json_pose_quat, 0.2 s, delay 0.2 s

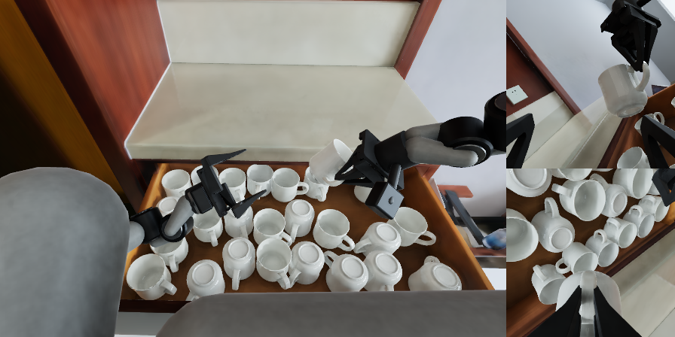R 389 -124 262, 26 53 -81, 23 78 58, 9. L 406 53 259, 25 -89 38, -63 -45 -64, 87. Base. Camera 64 57 624, 70 -2 -72, -1 -100 1
{"right": {"position": [0.389, -0.124, 0.262], "rotation": [0.090, 0.152, 0.939, 0.295], "gripper": 0.009}, "left": {"position": [0.406, 0.053, 0.259], "rotation": [0.221, 0.286, -0.478, 0.800], "gripper": 0.087}, "base": [0.000, 0.000, 0.000]}

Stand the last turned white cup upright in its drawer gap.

{"right": {"position": [0.389, -0.156, 0.230], "rotation": [0.122, 0.134, 0.963, 0.199], "gripper": 0.000}, "left": {"position": [0.381, 0.106, 0.275], "rotation": [0.213, 0.283, -0.474, 0.806], "gripper": 0.088}}
